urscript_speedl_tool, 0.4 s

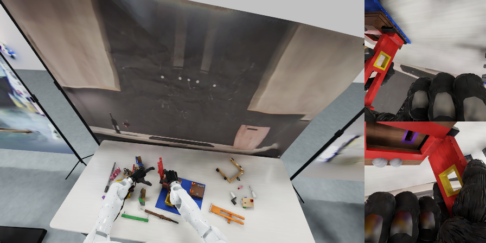R -122 1186 604, -80 57 21, -25 1 -97, 42, tips -12 -113 187, -13 -171 185, -4 -125 121, 9 -127 110, 20 -126 100. L -225 1184 593, 83 55 -5, 5 1 100, 94, tips -38 82 190, -36 203 190, 1 125 124, 13 124 111, 23 124 101. Camera 1274, 1 71 71, 100 -1 0

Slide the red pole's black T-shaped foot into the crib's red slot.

speedl(in_tool([0.016, -0.002, -0.019, 0.00, 0.00, 0.00]), a=5) # right
rq_move(255) # right
set_thumb([0.000, 0.000, 0.000]) # right
set_index([0.000, 0.000, 0.000]) # right
set_middle([0.000, 0.000, 0.000]) # right
set_ring([0.000, 0.000, 0.000]) # right
set_little([0.000, 0.000, 0.000]) # right
speedl(in_tool([0.000, 0.000, 0.000, 0.00, 0.00, 0.00]), a=5) # left
rq_move(0) # left
set_thumb([0.000, 0.000, 0.000]) # left
set_index([0.000, 0.000, 0.000]) # left
set_middle([0.000, 0.000, 0.000]) # left
set_ring([0.000, 0.000, 0.000]) # left
set_little([0.000, 0.000, 0.000]) # left
